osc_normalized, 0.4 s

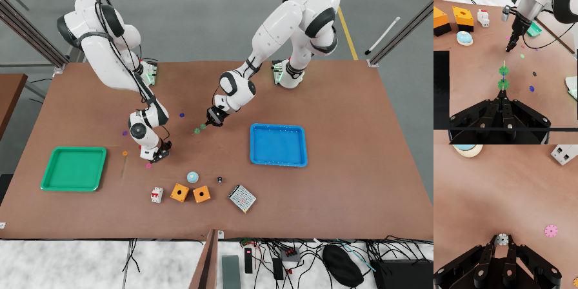R 529 -305 13, 0 0 -100, 54 -84 0, 31. L 381 -40 110, 15 -65 -75, -70 -60 39, 2. Camera 848 29 1043, -34 -1 -94, 0 100 -1

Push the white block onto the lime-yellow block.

[-0.024, 0.073, 0.152, 0.023, 0.098, 0.367, 0.99, 0.000, 0.000, 0.000, 0.000, 0.000, 0.000, 1.00]
